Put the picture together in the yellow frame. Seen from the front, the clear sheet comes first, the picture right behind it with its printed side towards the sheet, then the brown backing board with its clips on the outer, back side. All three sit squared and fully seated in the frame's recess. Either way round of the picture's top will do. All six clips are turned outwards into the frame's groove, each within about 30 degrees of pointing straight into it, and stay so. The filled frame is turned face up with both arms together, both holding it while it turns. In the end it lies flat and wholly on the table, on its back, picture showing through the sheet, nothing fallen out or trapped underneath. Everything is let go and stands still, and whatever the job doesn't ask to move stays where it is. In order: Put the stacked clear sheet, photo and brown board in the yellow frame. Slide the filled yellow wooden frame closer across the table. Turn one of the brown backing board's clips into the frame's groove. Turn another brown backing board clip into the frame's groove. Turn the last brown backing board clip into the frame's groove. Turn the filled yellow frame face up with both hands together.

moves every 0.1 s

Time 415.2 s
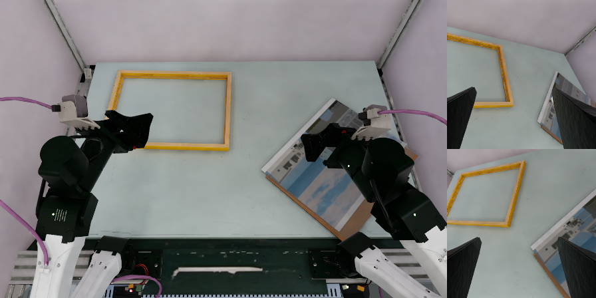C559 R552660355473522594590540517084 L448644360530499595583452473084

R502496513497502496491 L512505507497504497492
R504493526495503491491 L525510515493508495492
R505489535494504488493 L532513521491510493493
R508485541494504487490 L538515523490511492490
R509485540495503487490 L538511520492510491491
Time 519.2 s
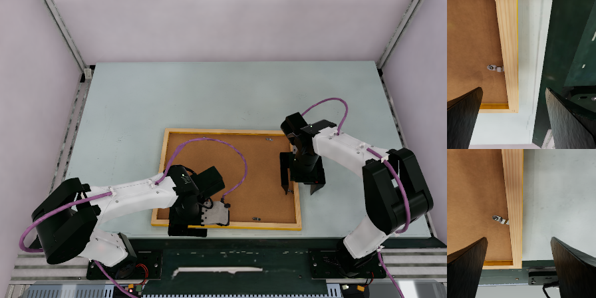C559 R552728347502600501600498497070 L465728325501600499496499400070

R498515498
R499520497
R501520496
R502522495
R502522495
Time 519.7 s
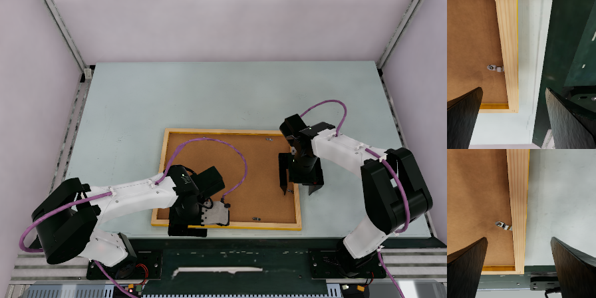C559 R551730348501600503600499497070 L465728325501600499496499400070

R502524494
R502521494497501499500
R502517494
R502513494
R502512494
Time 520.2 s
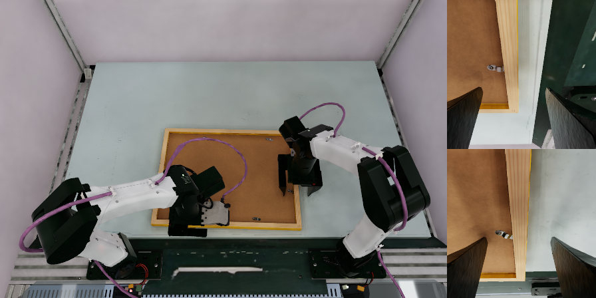C559 R551732348501600503600499496070 L465728325501600499496499400070

R503511493497500499500
R504510493497500499475
R505509493497500499475
R505508495497500499460
R506507497497500499472
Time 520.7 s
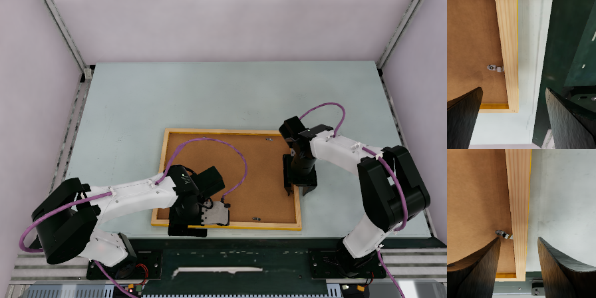C559 R551732348500600503600500496032 L465728325501600499496499400070

R506507496497499499466
R506507496497499498482
R505507497498499498491
R504507498498499499493
R504507498498499499493
R504507497498499499493
R504507498
R504507498
R504507498
R504507498
R504507498
R504507498
R504507498
R504507497
R504507497
R503507497
R503507497
R504507497
R503507497
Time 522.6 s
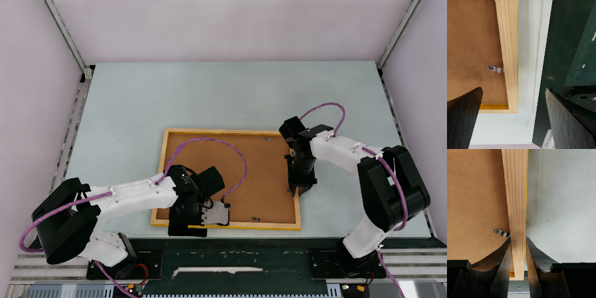C559 R551732348501600502600499496014 L465728325501600499496499400070

R503507497498499499514 L493493507500494500506
R503507497498499499513 L487485514500488500506
R503501498498500499532 L485485521501481500505
R501495498499500500522 L486489525501477499500
R499485509499500500540 L489496521500477500500
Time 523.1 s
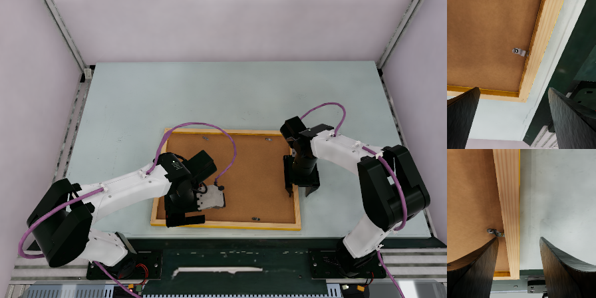C559 R553732348502600501600498497048 L462724332504600502514501401076

R499475520499499500530 L490500518499478501500
R498467530500498501523 L492502516499480501500
R498473529500491501506 L492504518499478501500
R497483521499484500500 L492504522499476501500
R496492514497477499500 L492503526499473501500
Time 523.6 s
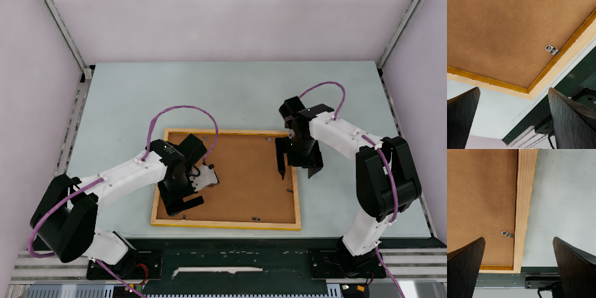C559 R551725359501600504600499505075 L459723339504600503540501408076

R494495514497474499500 L493503528500472500500
R492494516499472500500 L492503527500472500500
R491492518500471501500 L492503527500472500500
R489492518500470501500 L493503527500472500500
R488493518500470501500 L493504528500471500500
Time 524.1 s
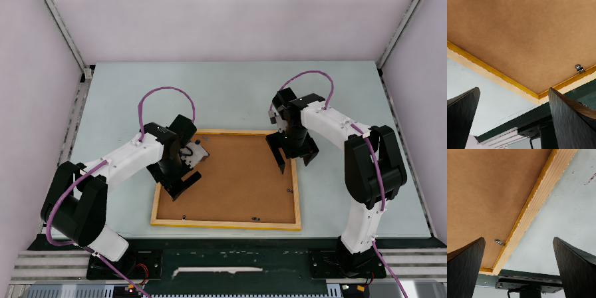C559 R549724367501600503594498534075 L456722349503600505567501426076

R487494518500470501500 L493504528500471500500
R488494517499470501500 L493504528500471499500
R488493518499470501500 L492504529500471499500
R487493518500470501500 L492504528500470499500
R487493517500470501500 L492505528500470499500
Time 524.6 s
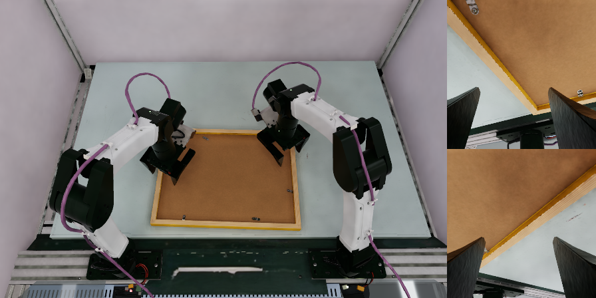C559 R546724376499600503578499563075 L453721360503600508588501453076

R487493516499470501500 L493505528500470500500
R487493517499470501500 L492505527499470500500
R487493518499470501500 L492505528499470500500
R487493516499469501500 L490510528499472500500
R486493516499469501500 L489515528499475500500
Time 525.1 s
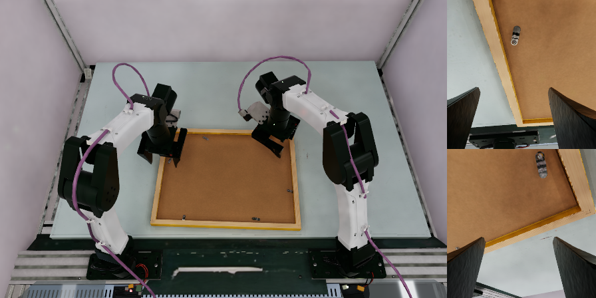C559 R543723385498600503553498585075 L450721371502599511599500484076

R486493515499469502500 L490524526498482500500
R486494516499470502500 L491530524498489501500
R486494516499470502500 L494525518499494501500
R485495516499470501500 L497517513500496501500
R485499516498472501500 L498508509501497500500
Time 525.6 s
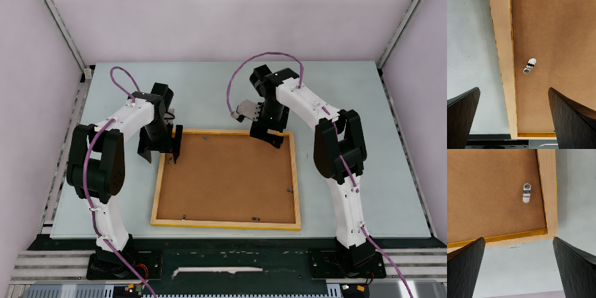C559 R540723393497600503523498597075 L448727376501600507600500495076

R485502514498476501500 L498505508502497500500
R486504511498481501500 L497506506
R490501504498487501500 L497507505
R490500502498491501500 L497507504
R490500501499494502500 L497507504
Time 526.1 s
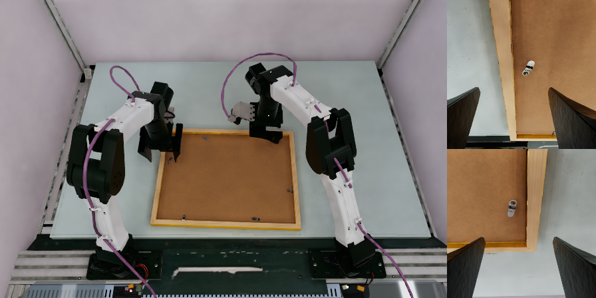C559 R538726399497600501506499600075 L449727377501600509600500496076

R490502502499496502500 L497507504
R490504501499497502500 L496507503
R489504503 L496507504
R489503504 L497507504
R489501504 L497507503
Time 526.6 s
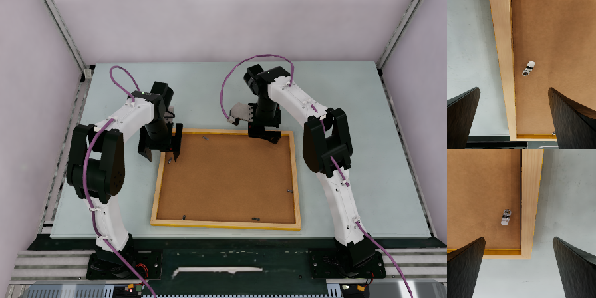C559 R537729400497600500504500600075 L448727377501600509600500496076

R490498502 L497507503
R491497500 L497506503
R491495499 L497507503
R491495499 L497507503
R491495499 L497507503
R491495499 L497507503
R491495499 L497507503
R491496499 L497506503
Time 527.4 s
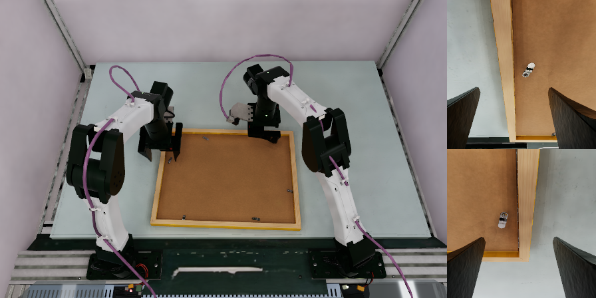C559 R537729401497600500504500600075 L448727378501600510600499497076

R492496499 L497506501
R492496499 L498506499
R491496498 L499504499
R491496498 L499504499
R492496498 L499504498
R492496498 L499504498
R492496498 L499504498
R492496498 L499504498
R492496498 L499504498
R492496498 L499504498
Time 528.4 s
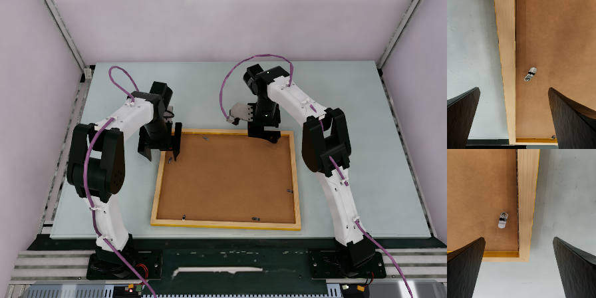C559 R537729401497600500503500600075 L448728378501600510600500498076

R492496498 L499503498
R492496498 L499502498
R492496498
R493496499 L499501498
R495496499 L499501498
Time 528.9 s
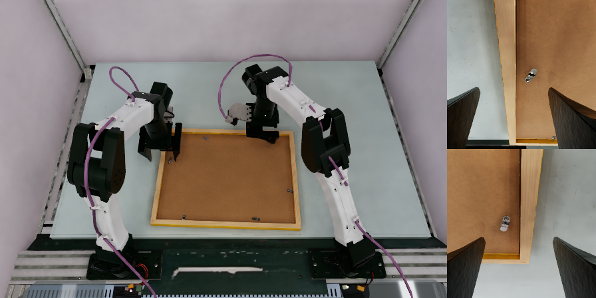C559 R535729400495600500503500600075 L448728379500600509600500498076

R498497500 L499501498
R499497500 L499501498
R500497500 L500501498
R500497500 L500501498
R500498500 L500501498
R500498500 L500501498
R500498499 L500501498
R500498499 L500501498
R500498499 L500501498
R500498499 L500501498
R500498499
R500498499
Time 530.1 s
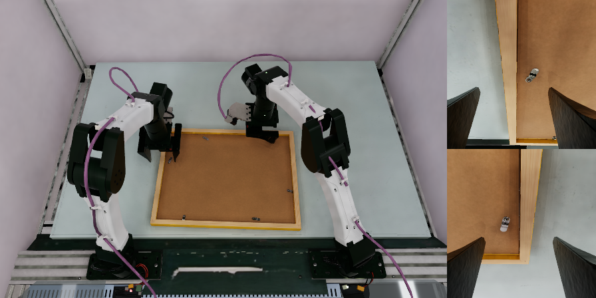C559 R534729401495600500502500600075 L448728378500600509600500498076

R500498499
R500498499
R499502499500501499500 L503503502500502500500
R497506498499502499500 L505507504500503500500
R497512498 L505512504500503500500
R498517498 L504515503
R500522499 L503516503
R502528498499503499500 L503516502
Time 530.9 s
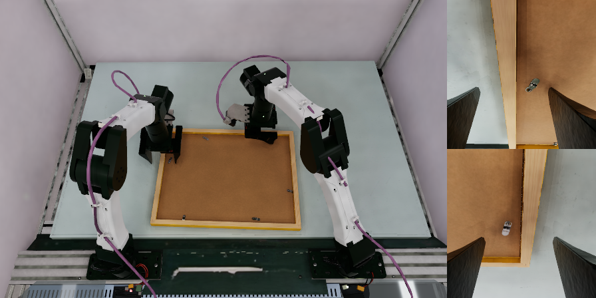C559 R534730400495600500501500600075 L448732378500600508600500498076

R502525498499503499500 L503513502
R501520499499503499500 L502513502
R501513501500503499500 L502513502
R501511501500503499500 L502512502
R501510502500503499473 L501511502501502500472
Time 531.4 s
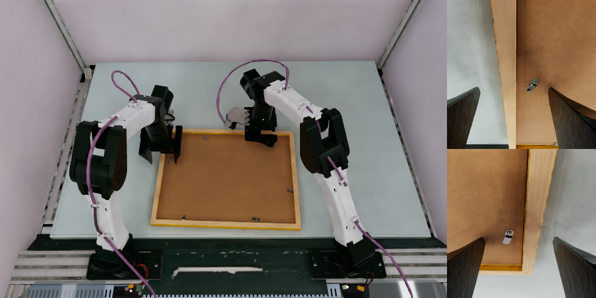C559 R534733399496600499502501600072 L448732378501600508600499498073

R501509504500503499473 L499510503501502500472
R501508507500503499461 L494509503501502501461
R501506511500503500480 L485508502500502504480
R502507510500502500480 L484508502500501505479
R500500500500500500492 L500500500500500500490
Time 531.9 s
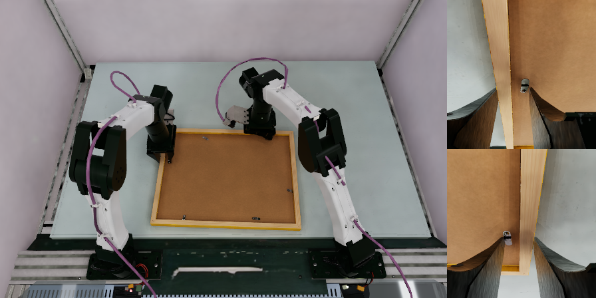C559 R533733401496600499502501600031 L449732379504600509600496498032

R500500500500500500494 L500500500500500500492
R500500500500500500494 L501500500500500500493
R502500501500501500494 L501500500500501500493
R502500502500501500504
R501500502
R501500502
R501500502
R501500502
R501500502 L500500500
R501500502
R501500502
R501500502
hold
hold
hold
hold
hold
hold
hold
R500500499
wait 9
R501500499499500500490 L500500500500499500475
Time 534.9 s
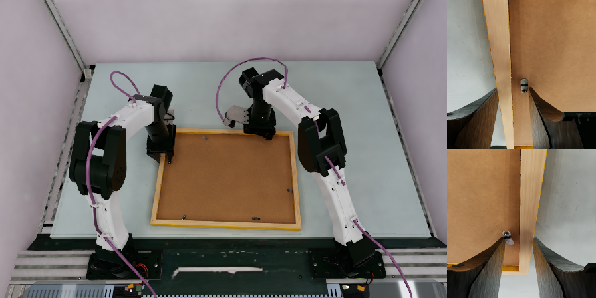C559 R533733401496600499502501600030 L449732379504600509600496498032

hold
hold
hold
hold
R500497499500500500515 L500497500500500500514
R500494500500500500515 L500494500500500500513
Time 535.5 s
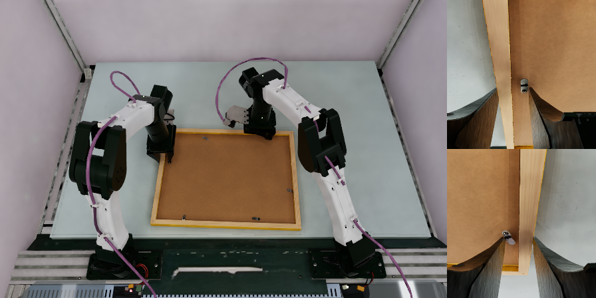C559 R533733401496600499502501600036 L449732379503600509600497497037

R500491499500500500527 L500489501500500500538
R500488498500500500515 L501484501500499499527
R500486498501500500524 L502484503501499499519
R500484498501500500514 L502484505
R500485499502500500510 L502486506503499499500
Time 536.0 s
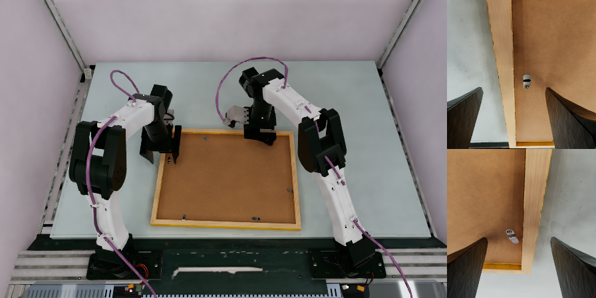C559 R533732400496600497502503600070 L448731378503600507600498497069

R500485500 L502487506503499499500
R500485502 L503487507503499499500
R500485502 L503487507503499499500
R500485502 L503487508504499498500
R500485502 L502488508504499498500
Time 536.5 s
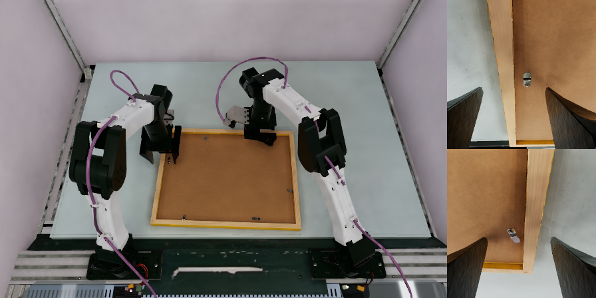C559 R533732399496600497503503600070 L448731378502600506600498497069

R500485502 L502488508504499498500
R500485502 L503488508504499498500
R500485502 L503488507504498498500
R500485502 L503488507504498498500
R501486502 L503488507504498498500
R500488503 L503488507503498499500
R500493503 L503488507503498499500
R501498502 L503488507504498498500
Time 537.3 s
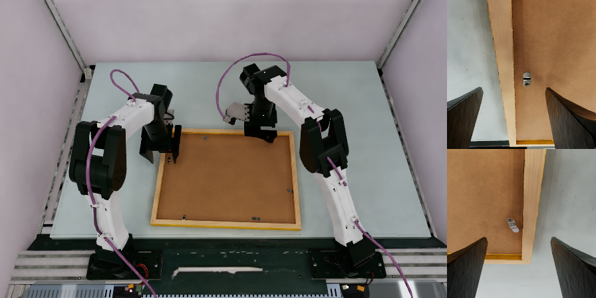C559 R533728400495600499503501600070 L448731378502600507600498497069

L502490506503498499500
R501502500 L502490506503498499500
R501502500 L502490505503498499500
R501502501 L502490506503498499500
R501502501 L502490506503498499500
R501502501 L502490506503498499500
R501502501 L502490505503498499500
R501502501 L502490506503498499500
R501502501 L502491505503499499500
R501502501 L502491505503499499500
R501502501 L502491504503499499500
R501502501 L502491505503498499500
R501502501 L502491504503498499500
R501502501 L502491504503498499500
R501502501 L502491505503499499500
R501502501 L502491505503499499500
R501502501 L502491504503499499500
R501502501 L502492504503499499500
R503504502 L500494507
R505507503 L498496509503500501500
R506509504500501500506 L496499511503500502507
R506511504500501500506 L494501512503501503507
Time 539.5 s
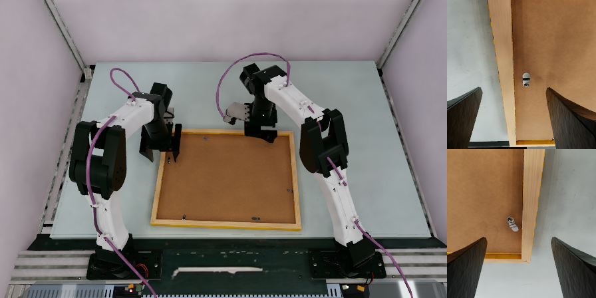C559 R533728400495600500503501600073 L448730379502600508600498496073

R507517503500501500505 L495507510502501502505
R507521502 L496511508
R507522501 L497513507
R505519502 L496513506
R504517503 L496514504
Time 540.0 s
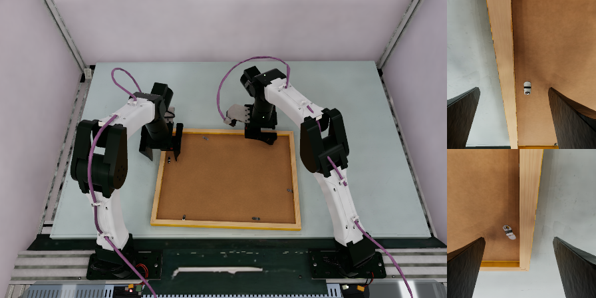C559 R534731401495600501503500600075 L448731381502600509600499495076

R505519501 L496515502
R506521499 L495517500
R506519498 L495516498
R506516498 L495515498
R506515498 L495514498
R506515498 L495513498
R506515498 L495514498
R507515498 L495514498
R506515498 L495514498
R506515498 L495514498
R506515498 L495514498
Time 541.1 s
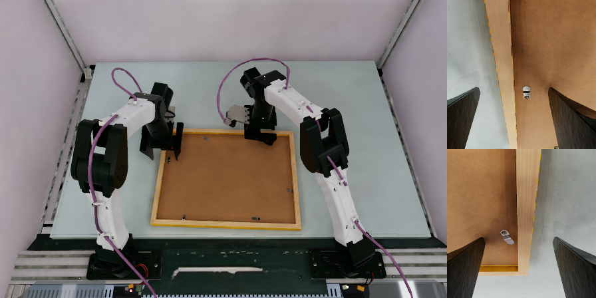C559 R533733401495600501503499600075 L448732382502599511600498495076

R506515498 L495513498
R506515498 L495513498
R506515498 L495513498498500503500
R506515498 L495513498498500503500
R506515498 L495512498498500503500
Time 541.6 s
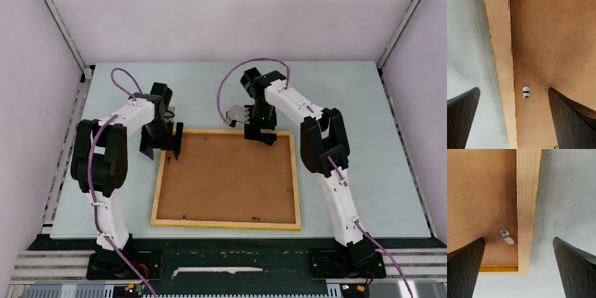C559 R533732401494600502503498600075 L448732382503599510600497495076

R506514498497501498500 L495512498498500503500
R506514498497501498500 L495513498498500503500
R506514498497501498500 L495513498498500503500
R506513501497501498471 L492512498498500503470
R506512504497501498471 L489511498498500503470
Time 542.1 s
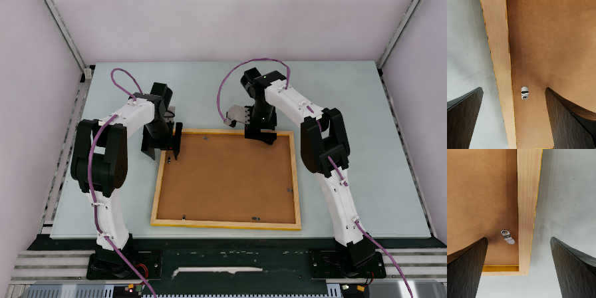C559 R534733401495600501503499600059 L449732382505599511600495495059

R506512506497500499478 L487510498498499504477
R505510508498500499470 L482509496498499506469
R504509508499500499471 L482508496498499506471
R504509507499500499466 L481508496498499507467
R502509505499500500483 L483506495498500507480
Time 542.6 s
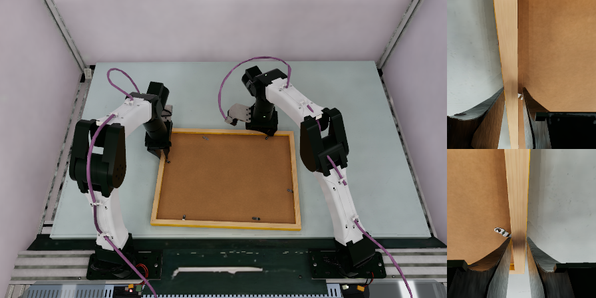C559 R535732403495600501504499600015 L447732383505599511600495496016

R500500500500500500491 L500500500500500500488
R500500500500500500493 L500500500500500500492
R500500500500500500493 L500500500500500500492
R500501500500500500493 L500500500500500500492
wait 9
R500500500
hold
hold
hold
hold
hold
hold
R500500500500500500514 L500500500500500500514
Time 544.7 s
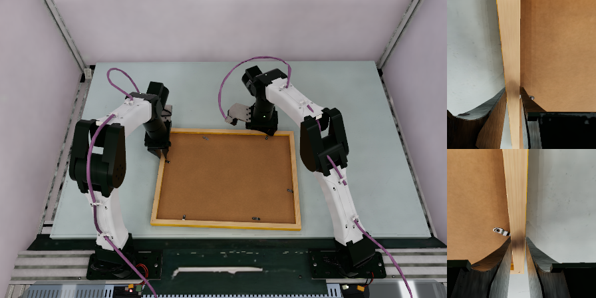C559 R535732403495600502504499600014 L447732383505599511600496496015

R500500500500500500513 L500500500500500500512
R500500500500500500512 L500500500500500500511
R499500496 L502500500
R500500495 L502500500
R500500495 L502500500
R500500495 L502500500
R500495495498500500521 L502494500500500499520
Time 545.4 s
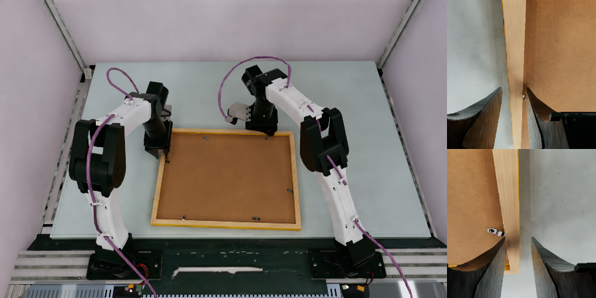C559 R535732404496600504504496600028 L446732383503599511600497496028

R500489495498500500521 L502489500500500499520
R491480495498500501532 L504477512500500499540
R481471496498500501518 L504465524500501499528
R474466498499500502525 L510464527501508498524
R472471495498500501514 L514472520502516498506
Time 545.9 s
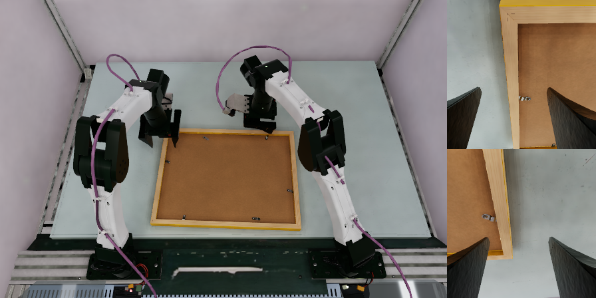C559 R532723408494599508504492600070 L448725391505599515600496494074

R478487478494500499511 L515484504500523498500
R485497467492500498500 L517491498499526499500
R492502459492501498500 L521491501500528498500
R493495459496502500500 L523490505502529497500
R488482463503502503500 L523488507503530497500
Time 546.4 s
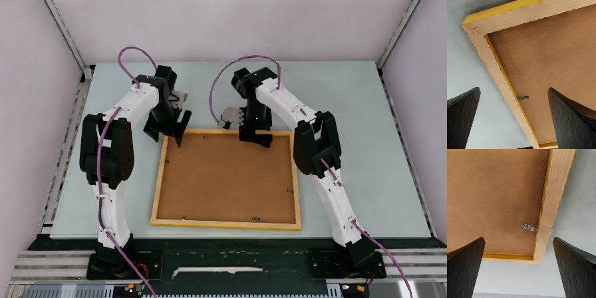C559 R531727394501600495504505600076 L453725392510599512594495466075

R482476466507501505500 L522489506503530497500
R479479464507501505500 L521489506503528497500
R480486462506501504500 L521489505503527496500
R483491468505502504500 L517489504503522497500
R485492467504502503500 L516489504503521497500
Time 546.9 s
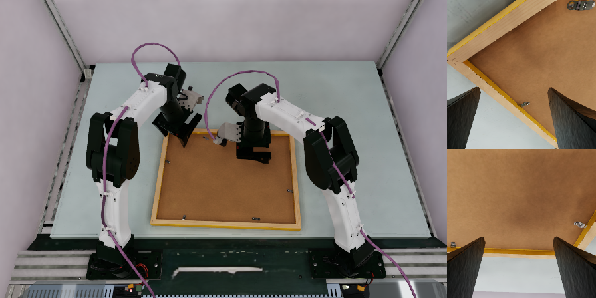C559 R528724378500600497503503600076 L459724394515598511580494440075

R485490467504502503500 L517489504503520497500
R485490462504502503500 L518489505502520497500
R485490458504502503500 L518489505502521496500
R485490457504502503500 L518489504502521496500
R486491458504503502500 L518489503502521496500
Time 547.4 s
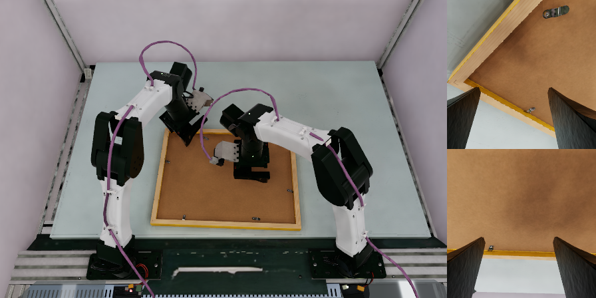C559 R525724361500600498502502600076 L463724396520598509565494425075

R486491458503503502500 L518488502502521497500
R487493457503503502500 L519488503502521497500
R488493457503503502500 L519489502502521497500
R489493456503503502500 L519489502502521496500
R488493456503504502500 L518490502502520496500
